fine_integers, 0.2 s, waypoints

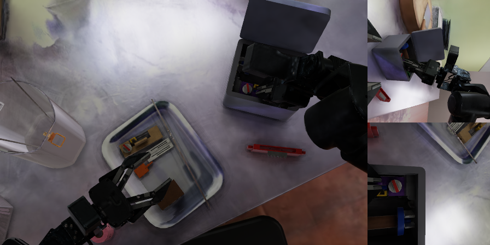R 396 -201 106, 19 32 -93, 87 -49 1, 4. L 290 55 192, 40 -90 -18, -91 -41 0, 53. Camera 206 25 1006, 19 -5 -98, -26 -97 0
39607,-20109,10626,-25147,-14766,-4958,407,28959,5536,19246,16665,-10781,13910,5331

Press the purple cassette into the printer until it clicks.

39508,-20035,10075,-25140,-14755,-4929,0,28962,5543,19218,16667,-10780,13906,5402
